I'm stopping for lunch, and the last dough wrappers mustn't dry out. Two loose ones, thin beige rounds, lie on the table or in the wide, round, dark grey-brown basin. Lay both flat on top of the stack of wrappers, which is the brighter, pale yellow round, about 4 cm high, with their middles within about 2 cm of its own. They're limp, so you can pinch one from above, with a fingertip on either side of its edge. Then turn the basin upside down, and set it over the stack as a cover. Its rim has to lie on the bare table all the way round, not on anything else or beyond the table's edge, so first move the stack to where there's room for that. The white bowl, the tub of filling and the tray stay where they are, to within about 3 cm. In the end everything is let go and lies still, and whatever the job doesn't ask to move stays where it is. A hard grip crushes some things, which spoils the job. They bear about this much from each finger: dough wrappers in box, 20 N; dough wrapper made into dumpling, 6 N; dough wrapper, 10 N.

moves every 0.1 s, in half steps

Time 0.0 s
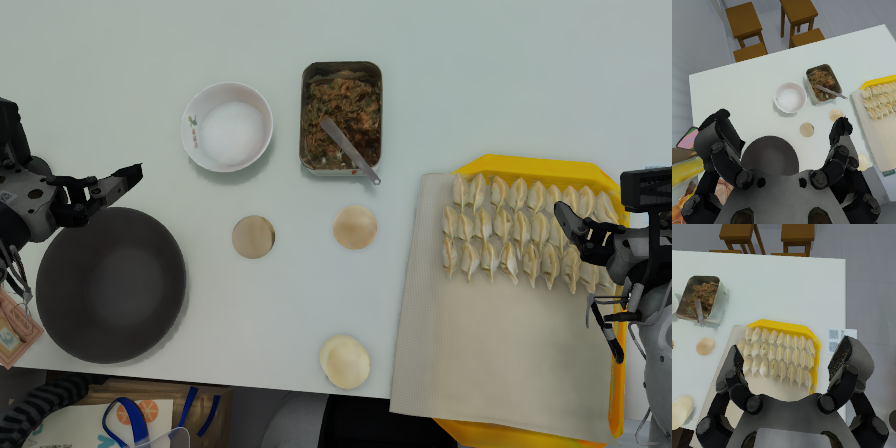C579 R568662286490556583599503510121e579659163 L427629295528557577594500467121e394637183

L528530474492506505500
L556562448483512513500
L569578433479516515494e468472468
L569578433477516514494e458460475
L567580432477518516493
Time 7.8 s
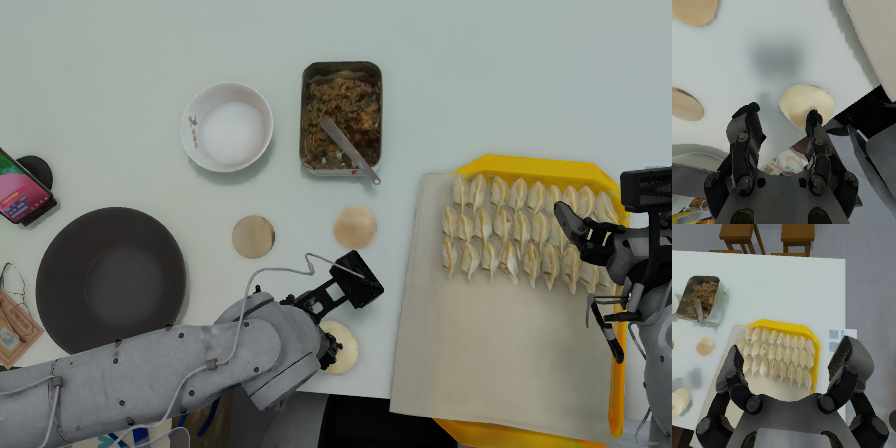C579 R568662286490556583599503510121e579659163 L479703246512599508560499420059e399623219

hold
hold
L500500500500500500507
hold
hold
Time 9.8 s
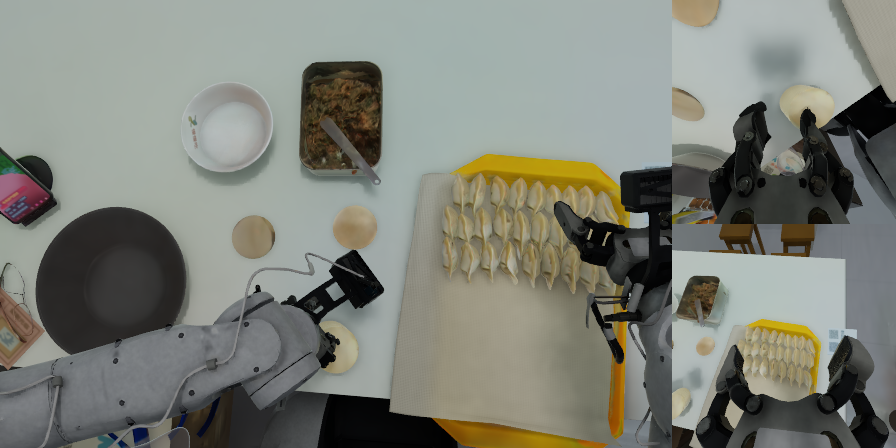C579 R568662286490556583599503510121e579659163 L479703246512599508560499420043e399623219

L500500500500500500507
hold
hold
L500500500500500500507
hold
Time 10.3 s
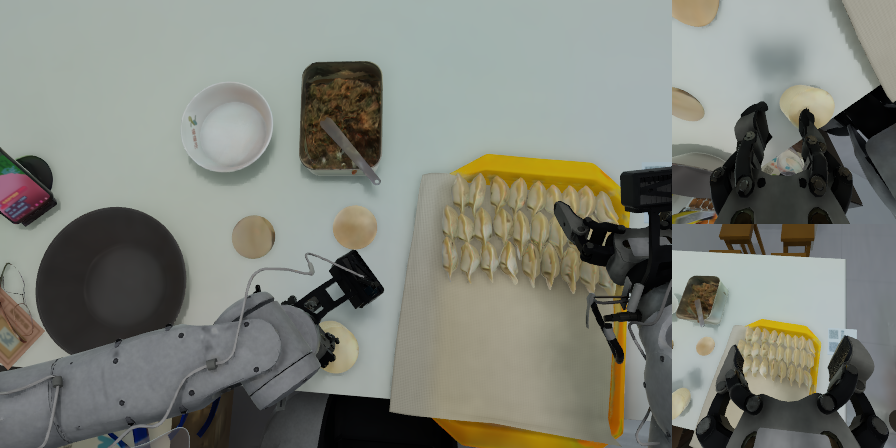C579 R568662286490556583599503510121e579659163 L479703246512599508560499420039e399623219

hold
L500500500500500500507
hold
hold
L500500500500500500507
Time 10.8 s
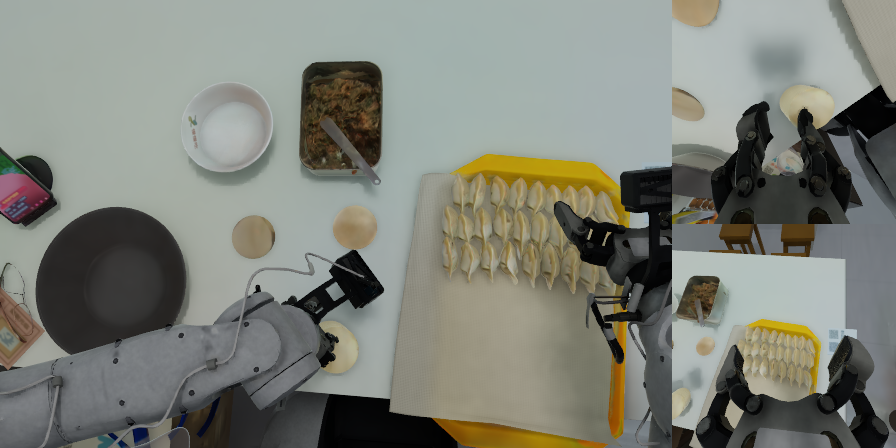C579 R568662286490556583599503510121e579659163 L479703246512599508560499420036e399623219

hold
hold
L500500500500500500507
hold
hold
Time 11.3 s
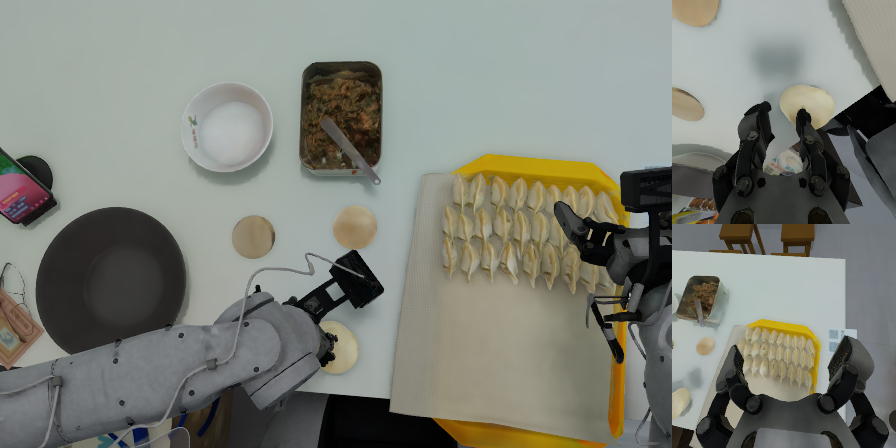C579 R568662286490556583599503510121e579659163 L479703246512599508560499420032e399623219

L500500500500500500507
hold
hold
L500500500500500500507
hold
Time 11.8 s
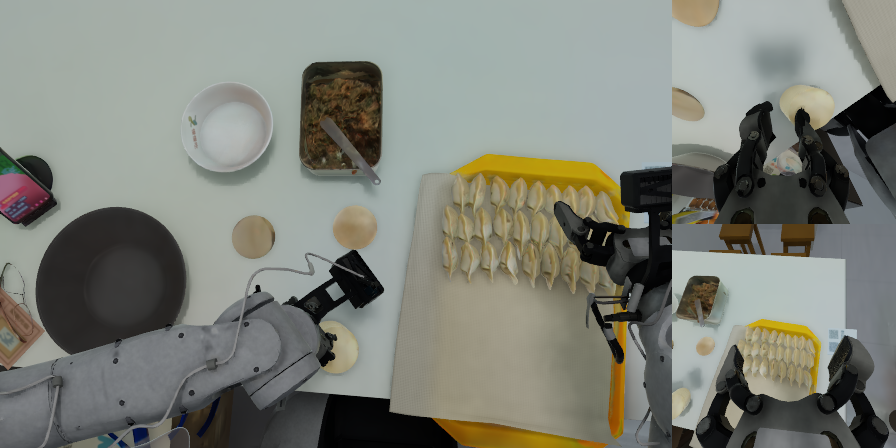C579 R568662286490556583599503510121e579659163 L479703246512599508560499420028e399623219

hold
L500500500500500500507
hold
hold
L500500500500500500507
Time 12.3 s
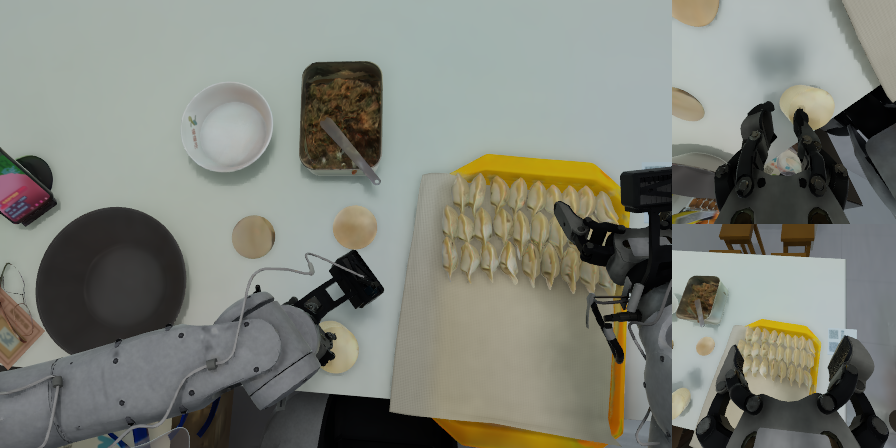C579 R568662286490556583599503510121e579659163 L479703246512599508560499420025e399623219

hold
hold
L500500500500500500507
hold
hold
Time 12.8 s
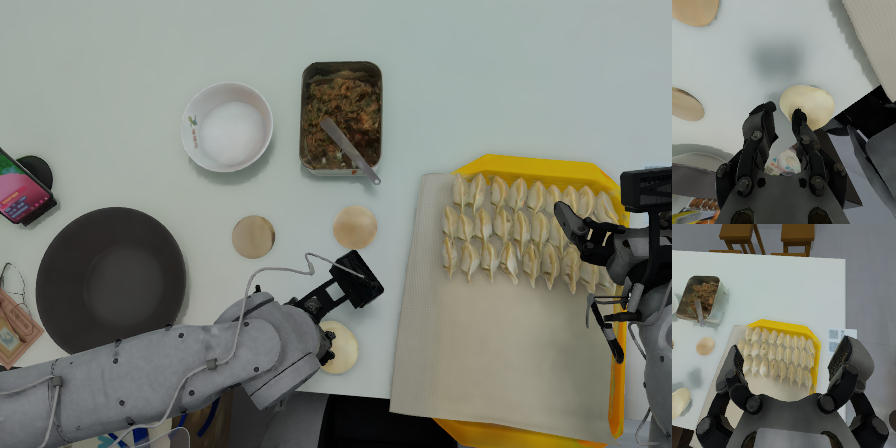C579 R568662286490556583599503510121e579659163 L479703246512599508560499420021e399623219

L500500500500500500507
hold
hold
L500500500500500500507
hold
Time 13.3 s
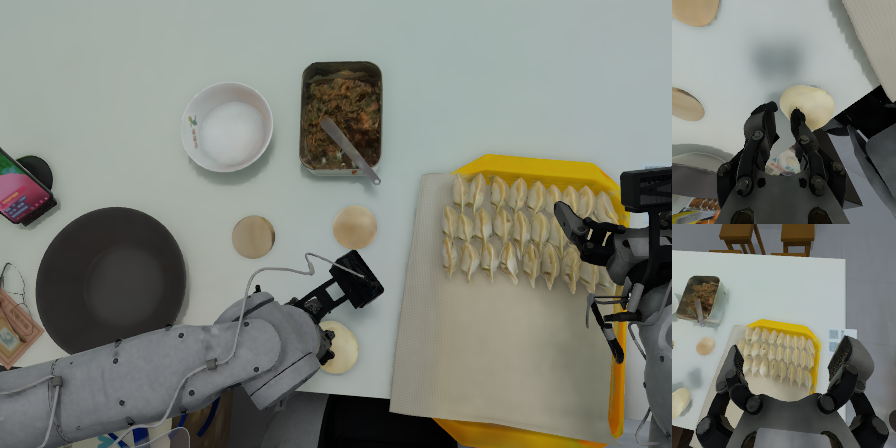C579 R568662286490556583599503510121e579659163 L479703246512599508560499420017e399623219

hold
L500500500500500500507
hold
hold
L500500500500500500507
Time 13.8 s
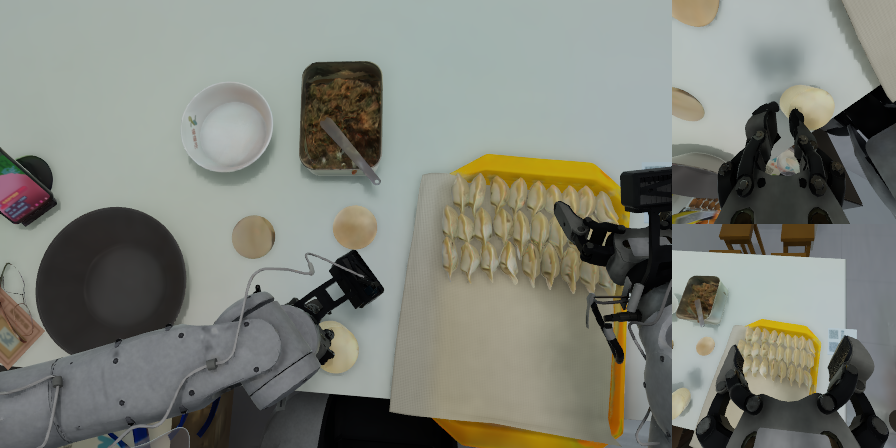C579 R568662286490556583599503510121e579659163 L479703246512599508560499420013e399623219

hold
hold
L500500500500500500507
hold
hold
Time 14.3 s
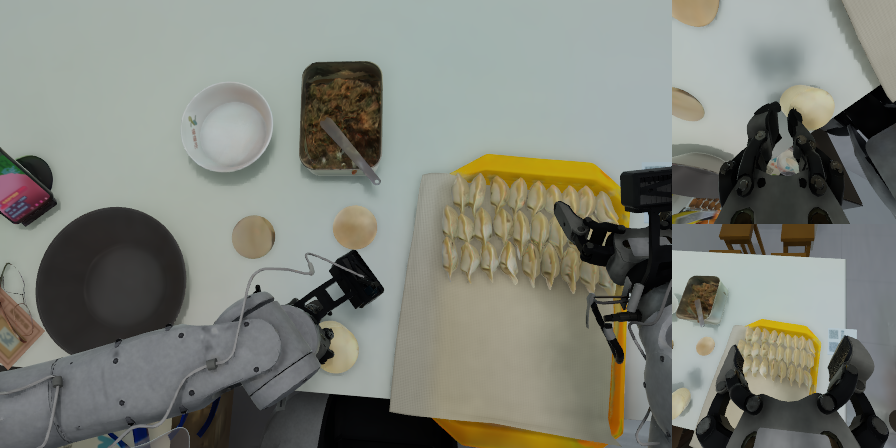C579 R568662286490556583599503510121e579659163 L479703246512599508560499420009e399623219

L500500500500500500507
hold
hold
L500500500500500500507
hold
